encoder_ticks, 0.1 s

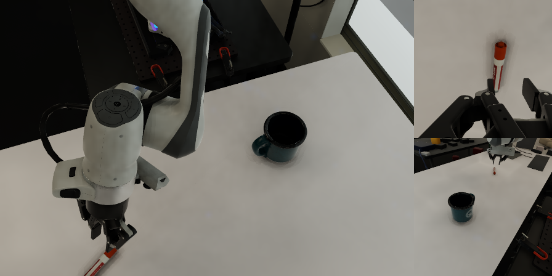R joints 1 38 -29 -117 15 172 23, 579 -346 93, 23 -34 -91, 86 51 2, 40. Camera 832 -216 825, -47 18 -86, 35 94 0
2061,2486,1718,714,2224,4005,2311,40

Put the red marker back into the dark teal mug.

2064,2503,1713,727,2213,4001,2311,40
